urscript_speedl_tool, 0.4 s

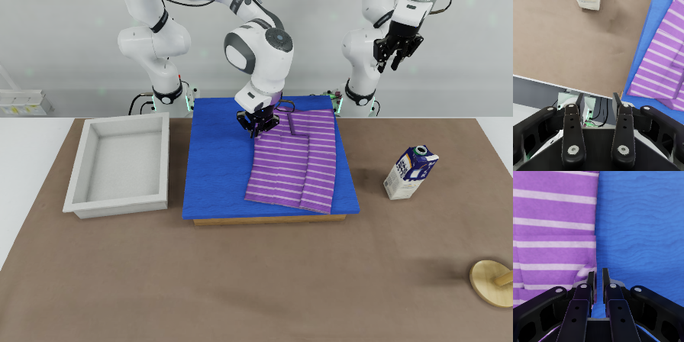R -2 744 678, -16 99 3, -99 -16 -1, 12. L 387 562 778, -1 100 0, -97 0 -26, 42. Camera 882, 1 81 58, 100 -1 0

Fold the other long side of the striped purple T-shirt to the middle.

speedl(in_tool([-0.001, 0.048, 0.014, 0.15, 0.00, 0.01]), a=5) # right
rq_move(255) # right
speedl(in_tool([0.000, 0.000, 0.000, 0.00, 0.00, 0.00]), a=5) # left
rq_move(134) # left
